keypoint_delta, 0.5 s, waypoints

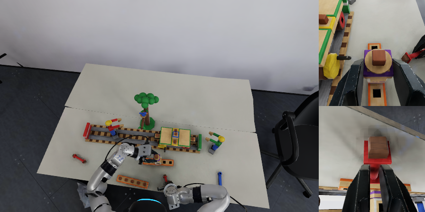R 53 1059 155, -14 87 48, -96 0 -28, 9. L -5 975 260, 86 50 -7, -8 0 -100, 31. Camera 1073, 1 87 49, 100 -1 0

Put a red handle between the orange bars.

R500500500491500497509500502 L509505499502500532497500471
